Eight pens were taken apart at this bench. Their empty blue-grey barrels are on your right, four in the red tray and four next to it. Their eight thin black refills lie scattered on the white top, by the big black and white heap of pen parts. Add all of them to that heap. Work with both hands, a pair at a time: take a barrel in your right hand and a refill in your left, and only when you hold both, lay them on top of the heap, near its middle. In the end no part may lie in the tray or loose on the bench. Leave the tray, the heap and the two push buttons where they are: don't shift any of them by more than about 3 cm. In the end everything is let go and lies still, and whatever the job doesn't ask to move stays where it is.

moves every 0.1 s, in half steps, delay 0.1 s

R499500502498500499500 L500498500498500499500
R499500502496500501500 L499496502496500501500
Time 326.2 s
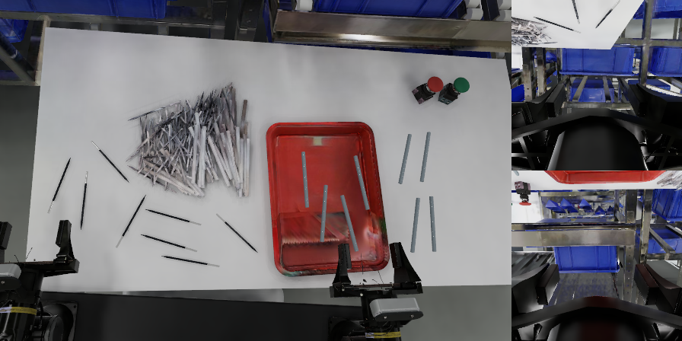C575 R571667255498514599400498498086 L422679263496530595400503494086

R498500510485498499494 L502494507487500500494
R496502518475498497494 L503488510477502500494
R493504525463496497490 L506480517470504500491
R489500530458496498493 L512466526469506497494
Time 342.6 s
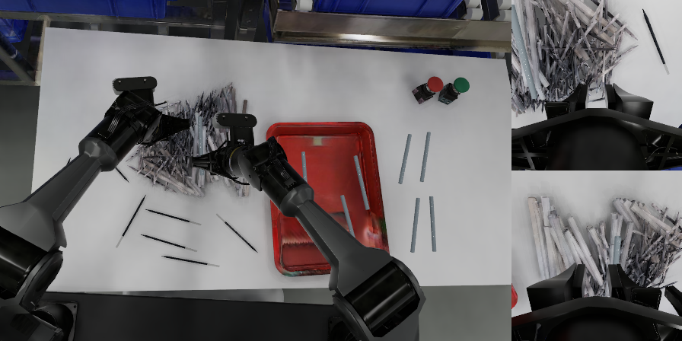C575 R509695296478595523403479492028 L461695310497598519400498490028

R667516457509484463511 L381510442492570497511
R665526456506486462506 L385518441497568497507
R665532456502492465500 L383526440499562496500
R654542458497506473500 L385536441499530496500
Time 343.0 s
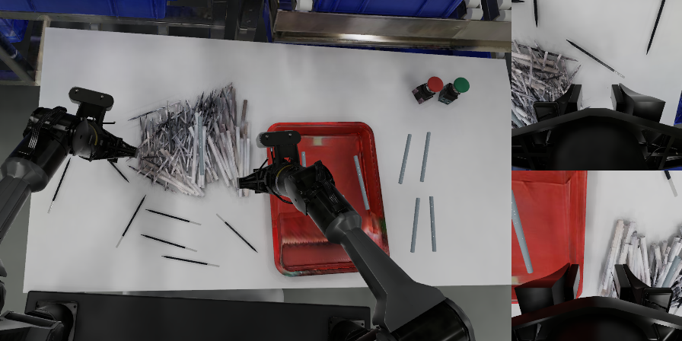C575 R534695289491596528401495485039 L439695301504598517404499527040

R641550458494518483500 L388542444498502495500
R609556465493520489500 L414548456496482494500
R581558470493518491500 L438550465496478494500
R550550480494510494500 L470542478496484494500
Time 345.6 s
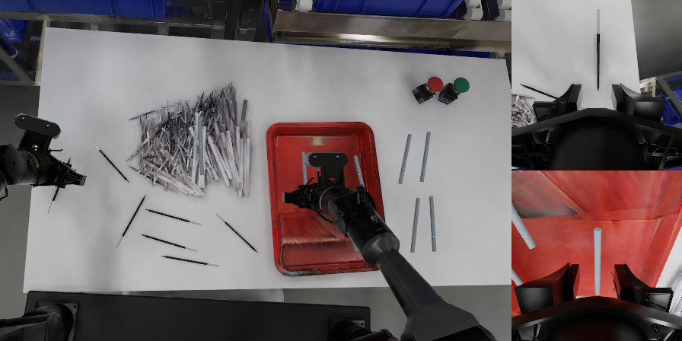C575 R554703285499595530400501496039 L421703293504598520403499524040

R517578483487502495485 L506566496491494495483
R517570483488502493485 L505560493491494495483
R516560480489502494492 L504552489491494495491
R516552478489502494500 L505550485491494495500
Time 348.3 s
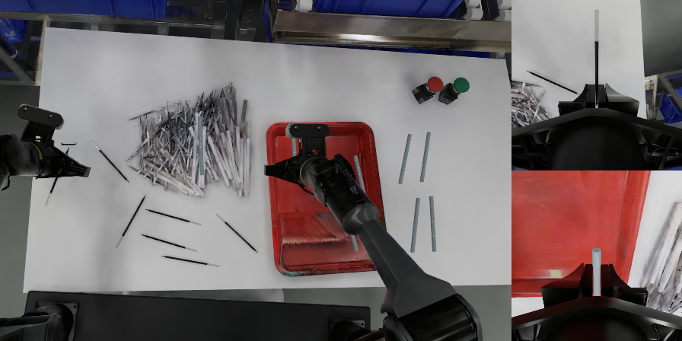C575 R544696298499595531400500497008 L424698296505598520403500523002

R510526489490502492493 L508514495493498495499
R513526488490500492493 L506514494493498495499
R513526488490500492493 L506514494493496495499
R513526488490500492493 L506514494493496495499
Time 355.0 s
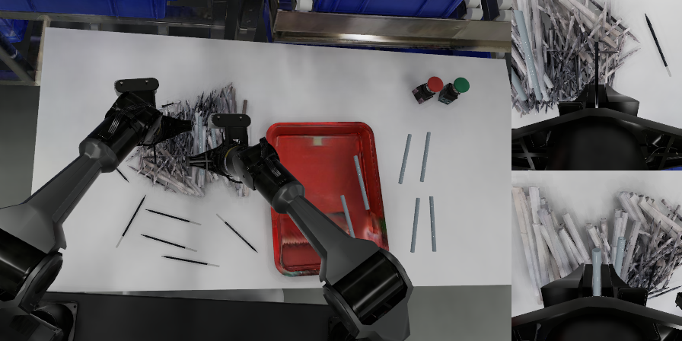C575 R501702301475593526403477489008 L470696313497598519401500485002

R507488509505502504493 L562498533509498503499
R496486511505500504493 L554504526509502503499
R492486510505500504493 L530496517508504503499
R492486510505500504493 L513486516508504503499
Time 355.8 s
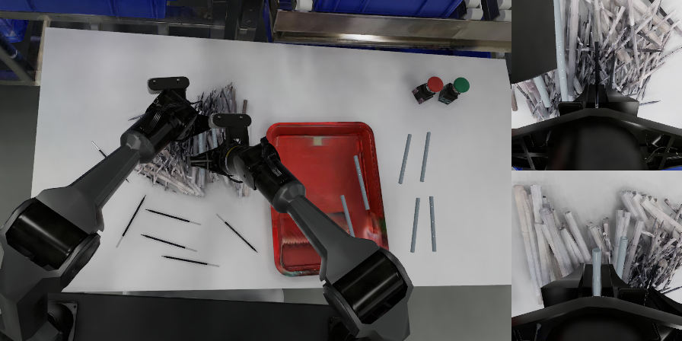C575 R501702301475593526403477488010 L481702316497598519401500486006

R501480504503502503511 L492466510509500503511
R503474503502502505500 L492462510509500503500
R535466485503506503500 L477450504509498503500
R569458468501510503500 L464438500508496503500
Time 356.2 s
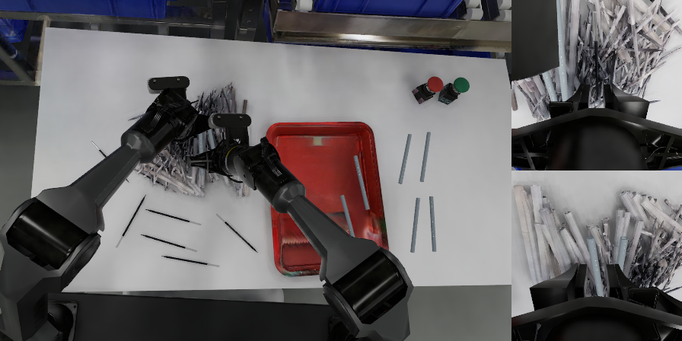C575 R502701301475593526403477488021 L481701316496598519401499486017

R610464449503506499500 L441436491508488503500
R632474442504500495500 L423438485508482503500
R641486434507482488511 L409452482508470503509
R642492432508468484511 L405462480508462503509
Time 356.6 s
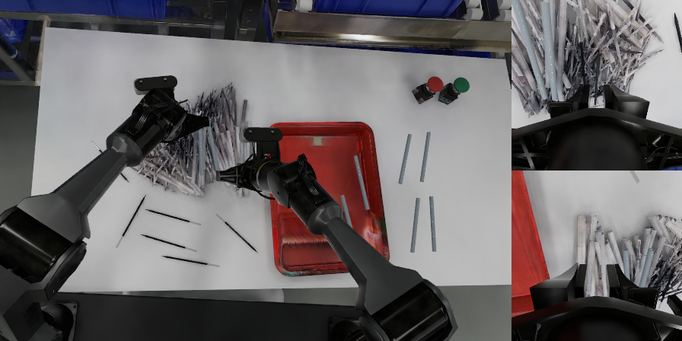C575 R522697290479594526403481488026 L473697313495598518403499477021

R641498430508456479512 L406468483508456503511
R641504428508450479507 L410474484508452503507
R641512424503454480505 L410480484509452503500
R641520417499460480500 L408486484509452505500
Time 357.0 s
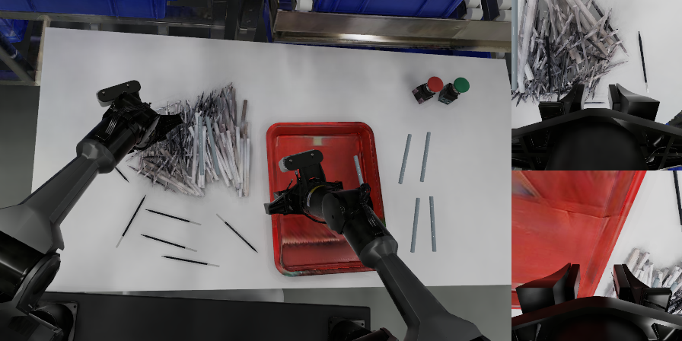C575 R545695279482595526408493462038 L460696308490598515412498453032

R638526412495482485500 L408494484509458505500
R637530411493502491500 L409500482507464505500
R624536417492526499500 L418510485507474505500
R611540423490540503500 L428516487507482505500
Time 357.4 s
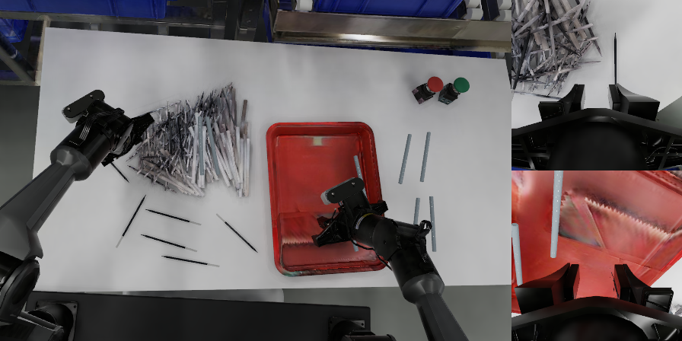C575 R569697267488596527409500459039 L448699304486598512424497435032

R582544438490540505500 L445516493506490506500
R560544454492536505500 L458512498506494506500
R532538471494524506500 L473502503506498506500
R514532480495514507500 L480496503504500506500
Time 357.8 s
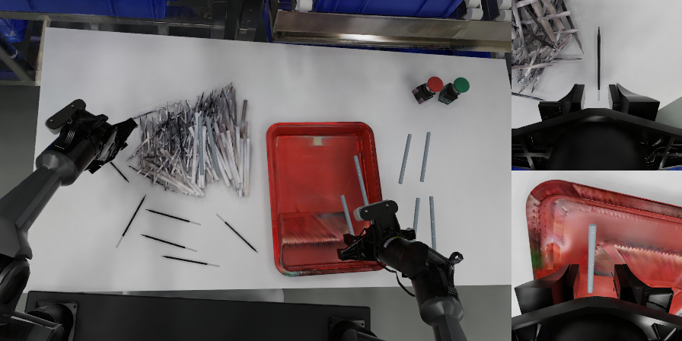C575 R581701260493596527403499477039 L443703302485598512428498431032

R501524485495508507500 L482492504504500506500
R496522488494504506500 L482492502504500506500
R495520490492504505500 L482492502504502506500
R495518490492504505500 L482490502504502506500
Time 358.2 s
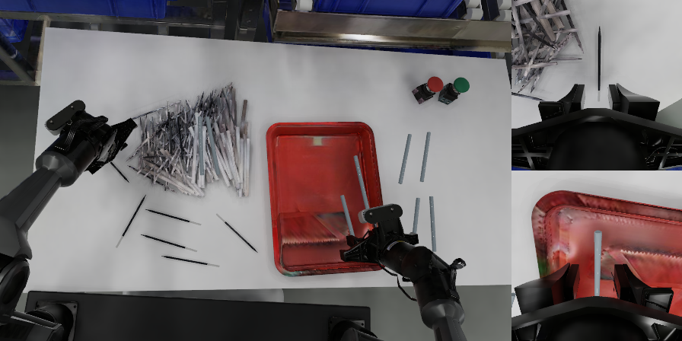C575 R582702260493596528402500478039 L443704302485598512428498430032

R493518489492504505500 L484488503502502505500
R493518489492504505500 L484488503502502507500
R493520489492504505500 L484488503502502507500
R493518489492504505500 L484488503504502506500
R493518489492504505500 L485488505504502506500
R494518487492504505500 L485488505504502506500
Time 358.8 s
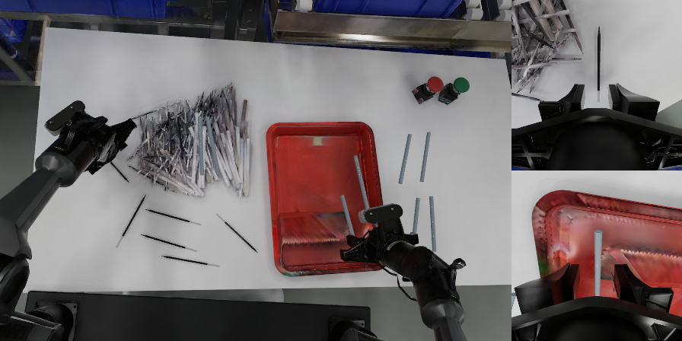C575 R582702260493596528402500479039 L442704302485598512428498430032

R494518487492504505500 L484488503502502505500
R494520487492502505500 L484488503502502505500
R493520489492502505500 L484488503504502508500
R493518489492502505500 L484488503504502506500
R494518487492502505500 L484488503502502505500
R493528489492502505500 L482496504502502505500
R492536493492502505500 L482502504502502505500
R491552495492502505500 L480512508502500505500
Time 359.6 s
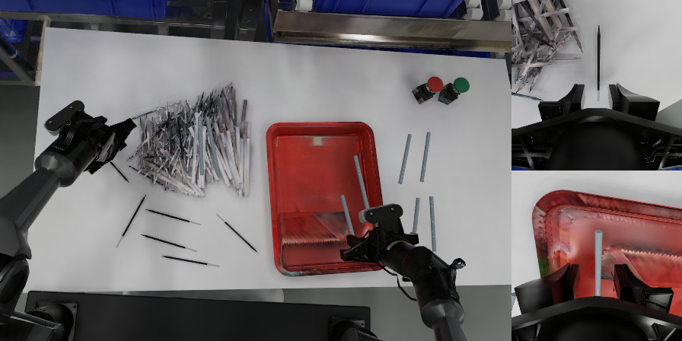C575 R582702260494596528402500479039 L442704303486598513429499430032

R489564496492502505500 L478522509502500505500
R488562493492502505485 L478524507502502505491
R489556490492502505485 L479522505504502506492
R490546486492502505492 L482518502504502506495
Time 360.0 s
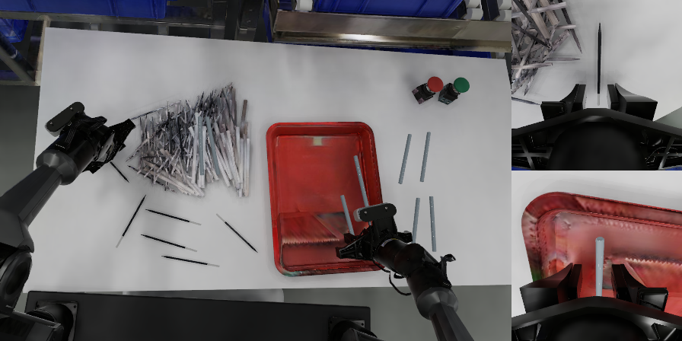C575 R582709261494596529402500479026 L441709303486598513429499430024

R490542481490502505500 L483518500502502507500
R489536479490502505500 L482516496502502507500
R487532476490502505500 L483514494500502506500
R487528476490502505500 L483506494502502505500
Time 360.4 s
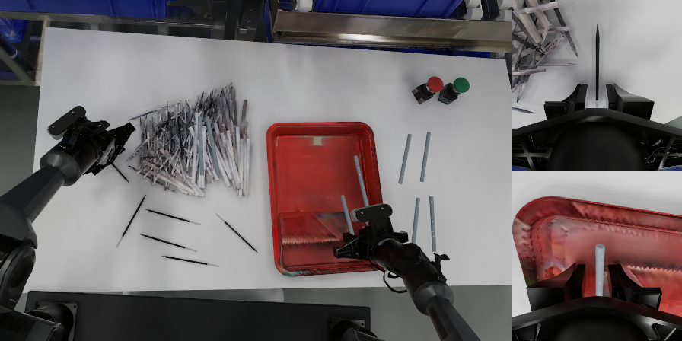C575 R582711262494595529402501479025 L441712303486598514429499430024

R487528476489502507500 L484504496501502504500
R488528474487502506475 L484504496500502506477
R487528472487502506475 L484504496500502506477
R487528472486502508488 L486504497500502506490
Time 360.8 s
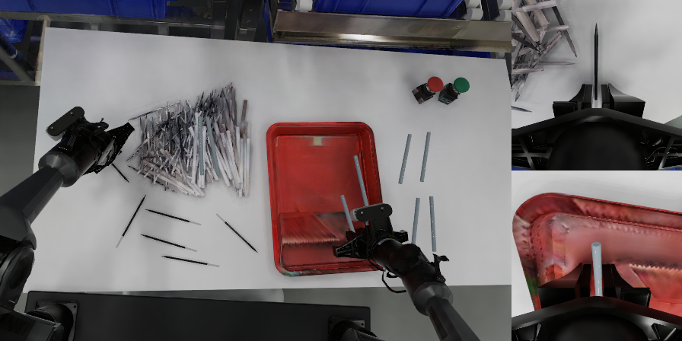C575 R582711262495595531402502479008 L440712303485598514429499429002

R485528471486502508493 L486504497
R486528469486502508493 L488504498501504504500
R486528469485502507493 L489504496501504504500
R486528469485502507493 L488504498501504504499
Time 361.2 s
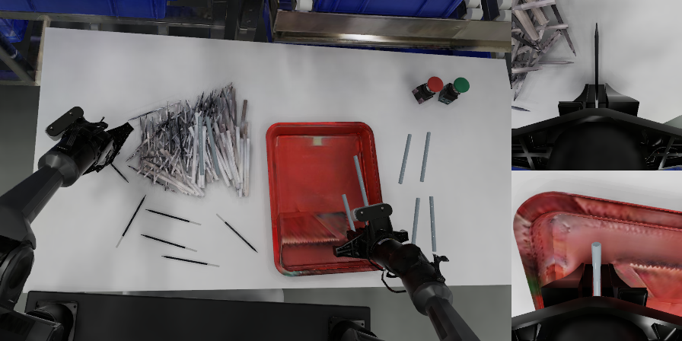C575 R582711262495595531402502479008 L440712303485598514430499429002

R486528469485502507493 L488504498501504504499
R488518474486502508493 L487500500501504504499
R489510479486502508493 L489496502
R475480504488502509493 L490482505501502504499
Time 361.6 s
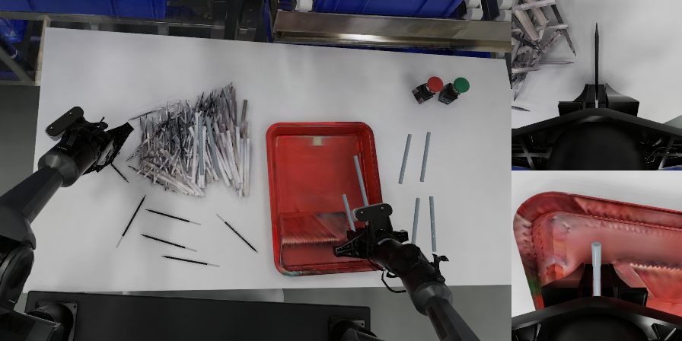C575 R582711262496595531402502479008 L440712303485598514429499429002

R463448531491502507493 L491466507501502504499
R443442564494502506493 L493450508502502505499
R431452583492502504493 L492440505502502505499
R422472597495504502493 L494432504502500505499
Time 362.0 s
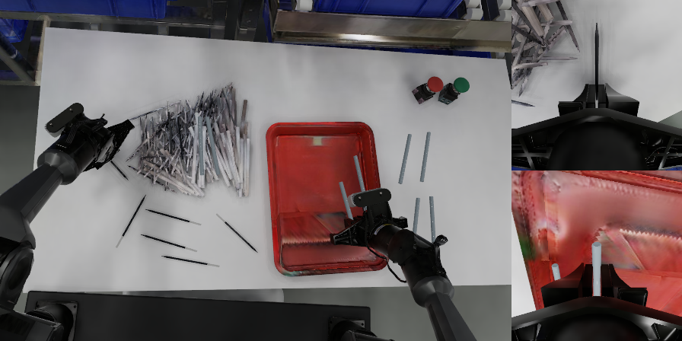C575 R575701273494595531403501477008 L440708304485598514429499430002

R421488601492504504493 L498428506
R430500587493504502493 L504436506
R441504574493504502493 L509446505502502505499
R462508546495504502493 L505460504502502505499
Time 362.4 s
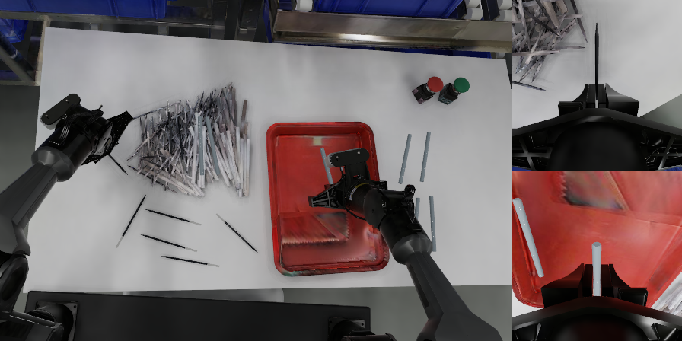C575 R563697289494595531403501477008 L442701305485598514430499429002

R478510526495504502493 L501470503502502505499
R491512507496502501493 L496476501502502505499
R496512499 L494480500
R499512496 L494480500
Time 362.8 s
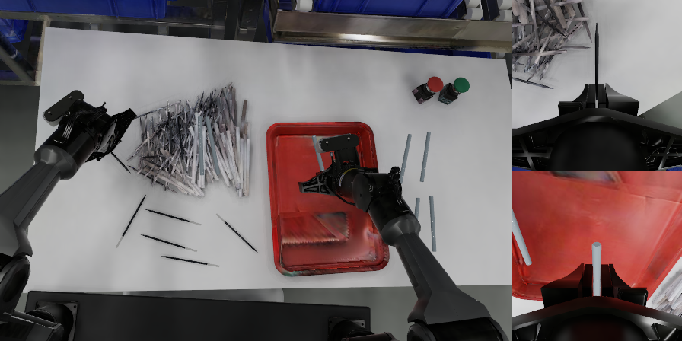C575 R560698293494595531402501479008 L443699306485598514429499429002

R499510496 L494480500
R499510496 L492480499
R499510496 L491482501
R499510496 L491482501
R499510496 L491482501
R499508497 L491482501
R501506498 L491482501
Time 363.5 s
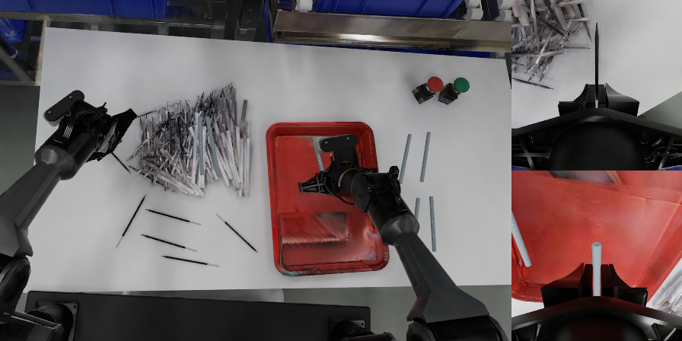C575 R560698293494595530402501479008 L443699306485598514429499429002

L491482501
L493486502
L495492502
L497494501
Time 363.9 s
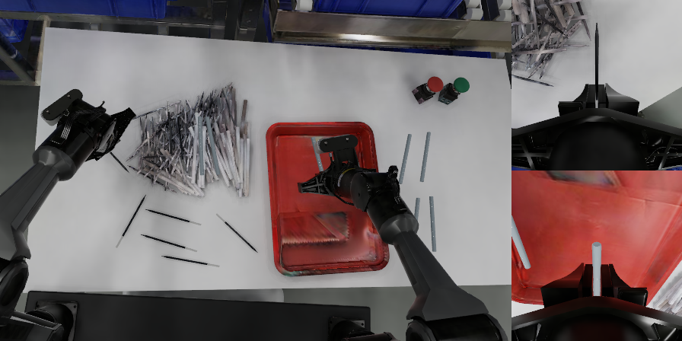C575 R560699293494595529402501479008 L443698306484598514429499430002

L497494501
L497496501
L495496502
L495496502
L495496502
L495496502
L495496502
L497496501
L497496501
hold
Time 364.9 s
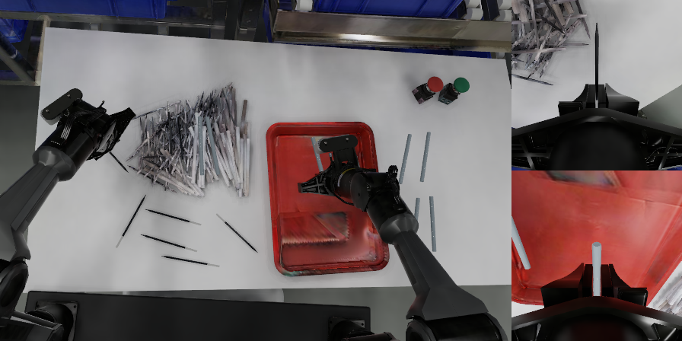C575 R560699293494596529402501479008 L442697306483597515429498430002

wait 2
R494500500 L504498501
R487498500497498501493 L508498501500502500499
R457492506499494502493 L529492508501512498499
R432488511499492504493 L548488515501522498499
R398484516499504508493 L572486524501540498499
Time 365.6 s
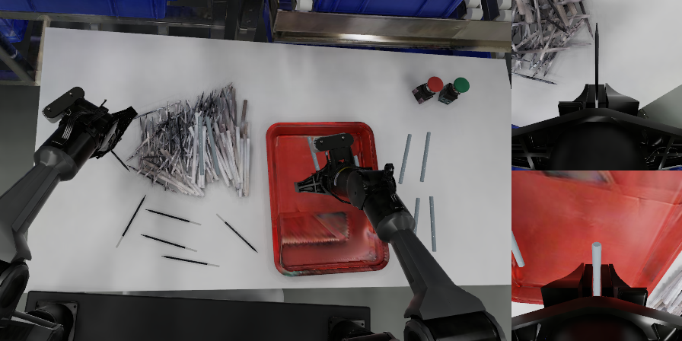C575 R557698293493596528403500477008 L444696307484597517427499432002

R380482520500514511493 L588492528497552497499
R368482522500526513493 L597500527497558497499
R366482523501534515493 L599502527497562497499
R366484523501530515493 L600504528497556497499
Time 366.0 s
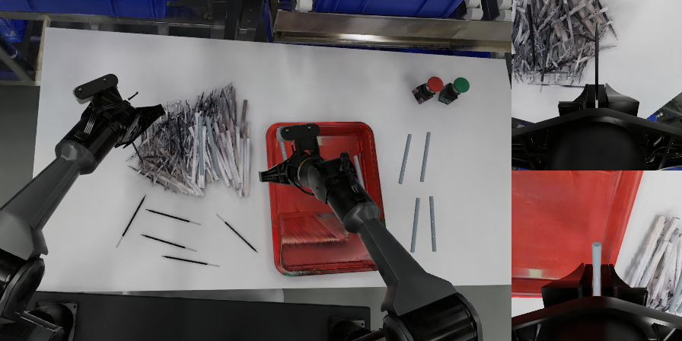C575 R534696297490595529401494486008 L459693313491597522409500459002

R368484524502522513493 L604506529499552496499
R377488523503504510493 L599514527499536496499
R387490523505492504493 L591520525499526496499
R415494518506488502493 L570524519499514496499
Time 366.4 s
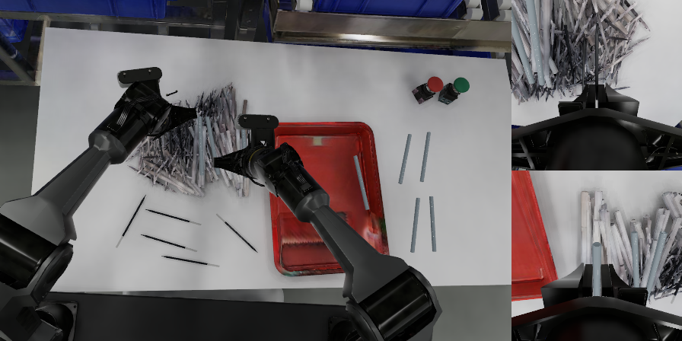C575 R512697301487595529401488493008 L473694318496597522402500482002

R437498515504488499493 L551526512499508496499
R466494511504492499493 L530520507500504494499
R484490509506496500493 L519512505500502494499
R495484507506498502493 L517502506503502492499
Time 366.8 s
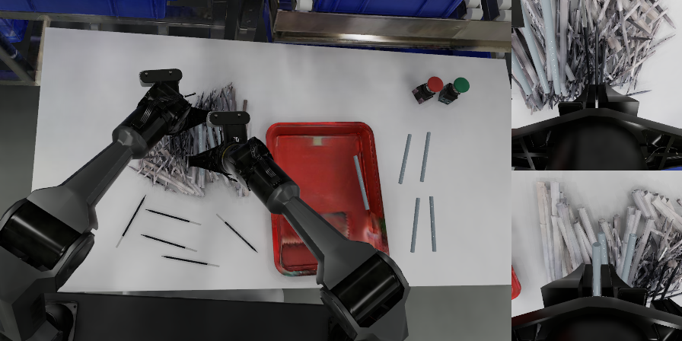C575 R504700302486595527401489488008 L478699318495598521401499485002

R497478508508500503493 L515498505503502492499
R499476508508498503493 L515496505505500493499
R499476508508500503493 L515496505505500493499
R499476508508498503493 L515496505503500492499
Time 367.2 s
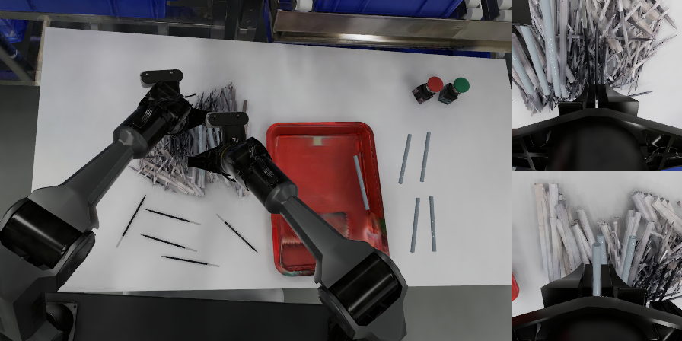C575 R504700301486595527401489488008 L478699319496598521401499485002

R499476508508500503493 L515496505503500492499
R499476508508498503493 L513496505503500492499
R499476508508500503493 L513496505503500492499
R499476508508498503493 L513496505503500492499
R499476508508500503493 L513496505503500492499
R499476508508500503493 L513496505505500493499
R499476508508500503493 L512496507505500493499
R499476508508498503493 L511496504
R497476508508498503493 L508498503
R499476508508498503493 L508498501
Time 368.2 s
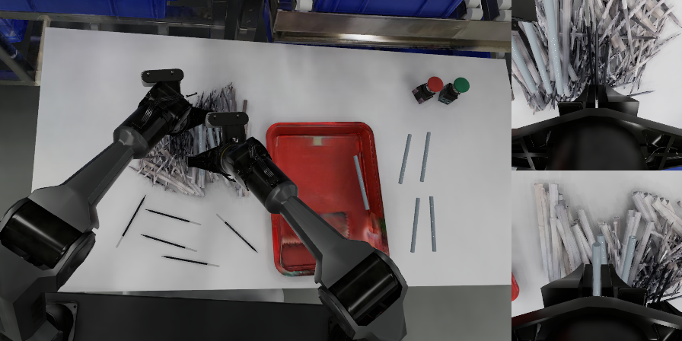C575 R504700301486595527401489488008 L479699319497598522401500485002

R499476508508500503493 L508498501
R499476508508500503493 L508498501
R499476508508500503493 L508498501
R499476508508498503493 L508498501
R499476508508498503493 L508498501
R499476508508498503493 L508498501
R499476508508500503493 L506498500
R499476508508500503493 L504498499
R499476508508500503493 L503496499
R499476508508498503493 L502496501
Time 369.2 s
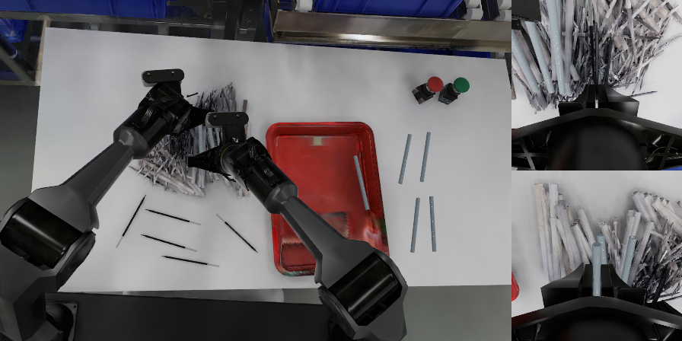C575 R504700302486595527401489488008 L479699319498598522401502485002

R499476508508498503493 L502496501
R497476508508498503493 L502496501
R499478508508500503493 L502496501
R499478508508500503493 L502496501
R497476508508500503493 L502496501
R497476508508498503493 L502496501
R497478508508498503493 L500496500
R497480508508498503493 L499504497497500501499
R499484508508498503493 L498510495494500504499
R499484508508498503493 L496514494494500504499
R498484510508498503493 L496516494494500506499
R499484508508498503515 L496516494494500504516
R499486508508498503515 L496512494494500504516
R504480508506500502511 L496502494497500503511
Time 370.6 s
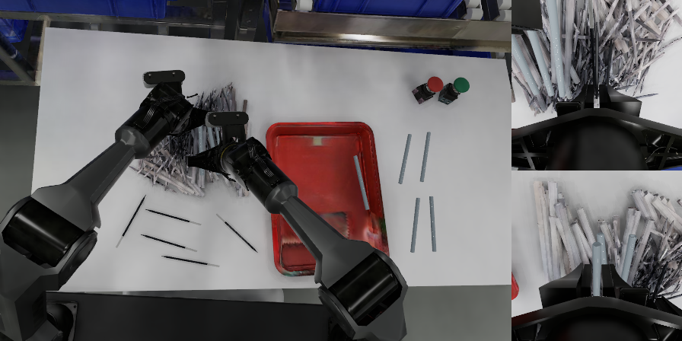C575 R503700302486595528401489488020 L479700319498598521401501485016

R511474506506500502500 L495494492
R547466504506508502500 L495484462494510504500
R582460502504514501500 L495472432494516504500
R625462503504520499500 L499474416492542505500
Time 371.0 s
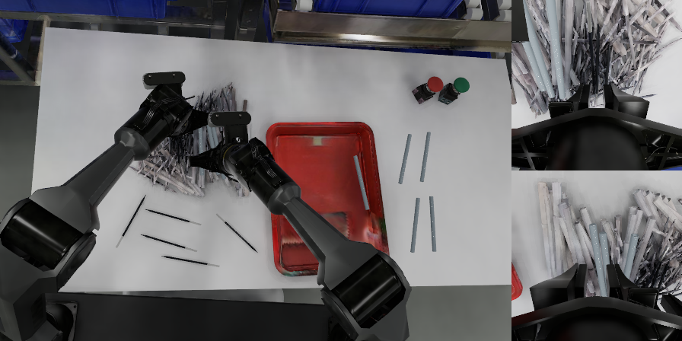C575 R508698301487595528401489491021 L479698315498598520401500489017

R647468505505524498500 L501484415489564507500
R658478504506518496506 L503496429489580507507
R658484504508510496506 L503504439490586505507
R658488504509502493510 L504506448490588503508
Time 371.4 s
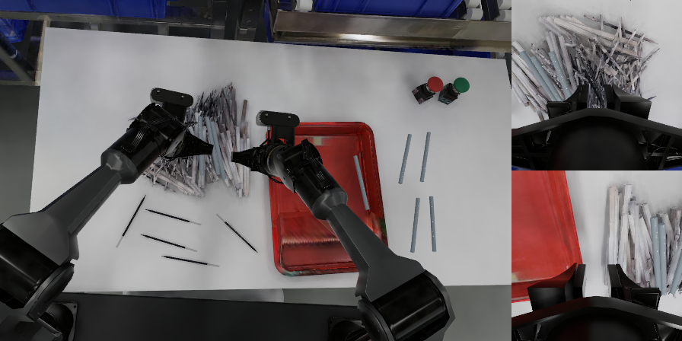C575 R532695301492595529400491503026 L479695303502599515404498527023

R656490504509498493507 L505508451491588501505
R657494502510496491509 L504508453494588500505
R655498501508496490505 L504510455494586498500
R655500501508498490500 L502510454495586496500
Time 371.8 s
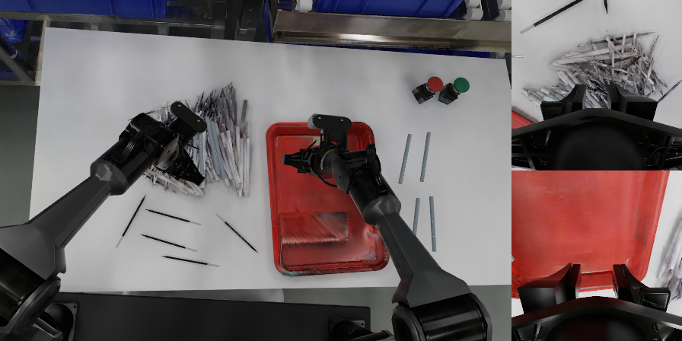C575 R558695301496595531400495503038 L480694295509599509429500570030

R656502499508498490500 L503512452496584494500
R656504499508504490500 L503514450495584492500
R656508499507510492500 L503516450495584492500
R654512499506520494500 L504518442495584490500
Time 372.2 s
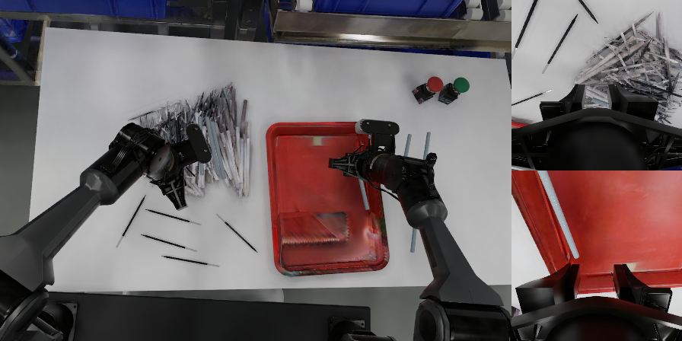C575 R583695301501594533400500505038 L481695288515599502470502595030

R654518499504528495500 L502520435495584490500
R642524501505532498500 L500530417495570492500
R633524504505532498500 L501538404494558494500
R605526504505524498500 L502546413492536497500
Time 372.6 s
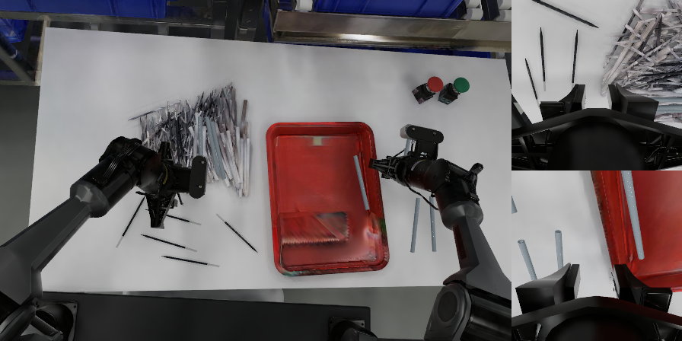C575 R606699300508594532402501521038 L480697278519598496512502599030

R579526505505518498500 L505550429490522498500
R547518506505510498500 L504542455489508500500
R527510508505506498500 L504532472489502500500
R514502507505502498500 L502522482491498501500
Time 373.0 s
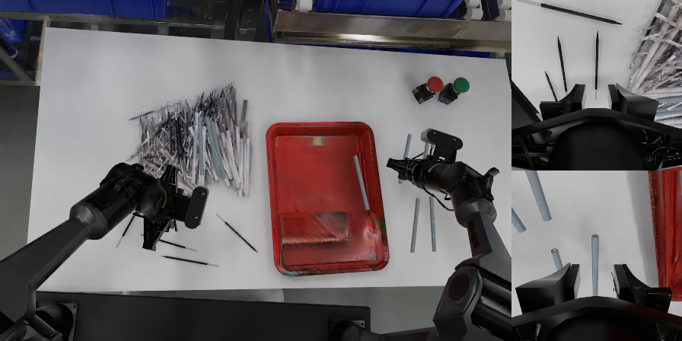C575 R615704300510594531404501529038 L480702270519598494522502597030

R511496506505502498500 L502518484489498500500
R511494506 L502518484489498500500
R511494506 L502516484489498500500
R509494505 L500516483489498502500
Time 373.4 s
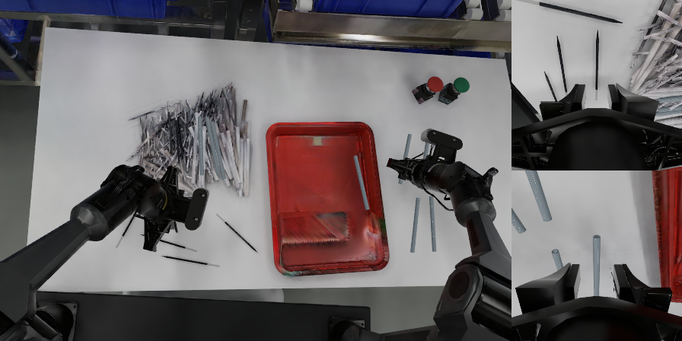C575 R615704300510594532404501529038 L481702270520598495523501597030

R509494505 L500516483489498502500
R509494505 L500516483489498502500
R509494505 L500516483489498502500
R509494505 L500516483489498502500
R509494505 L500516483489498502500
R507494505 L499516485489498502500
